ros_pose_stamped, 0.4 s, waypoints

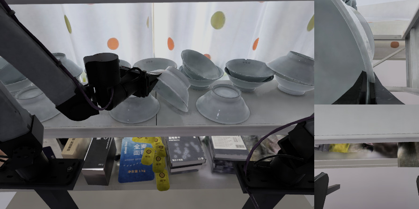R 106 -591 229, 84 -2 -55, 0 -100 3, 87. L 235 6 176, 89 -46 -4, 2 -6 100, 2. Camera -241 -10 408, 81 3 -59, 3 -100 -1
right_pose: {position: {x: 0.1057, y: -0.5912, z: 0.2285}, orientation: {x: 0.880, y: 0.006, z: 0.475, w: 0.012}}
right_gripper: {position: 0.0870}
left_pose: {position: {x: 0.2352, y: 0.0059, z: 0.1756}, orientation: {x: 0.625, y: 0.361, z: 0.374, w: 0.582}}
left_gripper: {position: 0.0024}

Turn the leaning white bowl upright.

right_pose: {position: {x: 0.1057, y: -0.5911, z: 0.2287}, orientation: {x: 0.880, y: 0.006, z: 0.475, w: 0.012}}
left_pose: {position: {x: 0.2342, y: 0.0051, z: 0.1850}, orientation: {x: 0.610, y: 0.365, z: 0.366, w: 0.601}}
left_gripper: {position: 0.0000}
